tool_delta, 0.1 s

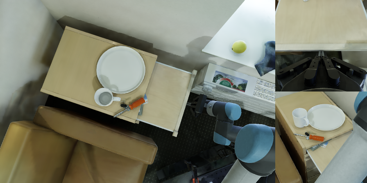R 277 1326 83, -50 85 16, 32 1 95, 1. Camera 1310, -1 99 12, 100 1 0

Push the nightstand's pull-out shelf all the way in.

R540499526500500500499
